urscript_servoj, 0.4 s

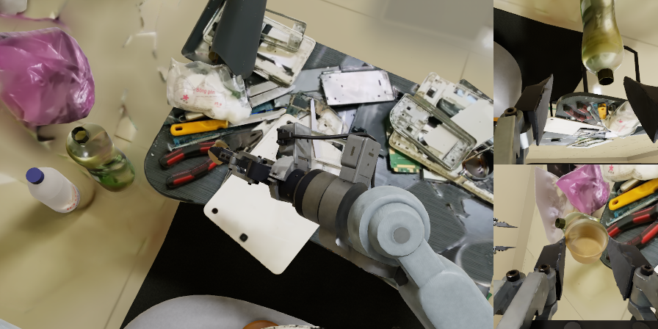R joints -35 62 -19 119 114 -32 43, 368 157 463, 25 82 -51, 25 -56 -79, 34. L joints 76 27 15 -80 120 41 -49, 280 545 413, 19 -51 -84, 96 27 5, 60. Camera 125 37 1235, 29 10 -95, 31 -95 0
servoj([-0.6182, 1.0838, -0.3239, 2.0684, 1.9884, -0.5630, 0.7473]) # right
rq_move(162) # right
servoj([1.3308, 0.4628, 0.2571, -1.4018, 2.1001, 0.7219, -0.8515]) # left
rq_move(89) # left

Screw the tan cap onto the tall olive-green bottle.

servoj([-0.5926, 1.2836, -0.2575, 2.0470, 2.4296, -0.2097, 1.0453]) # right
rq_move(221) # right
servoj([1.0247, 0.5963, 0.5547, -1.5435, 1.5741, 0.5834, -1.1525]) # left
rq_move(88) # left
